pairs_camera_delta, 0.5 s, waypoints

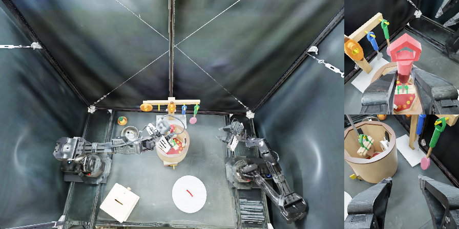R 254 100 1001, -75 -15 64, 49 -78 38, 38. L -3 82 912, 65 -24 72, 63 70 -33, 17. Camera 1252, 1 -44 -90

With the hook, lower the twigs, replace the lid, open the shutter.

R: position x=-4 y=+1 z=+3 rotation rx=-1.7 ry=-0.6 rz=+0.4 grip=-1 | L: position x=-11 y=+16 z=+49 rotation rx=+0.7 ry=+1.2 rz=-1.5 grip=-17
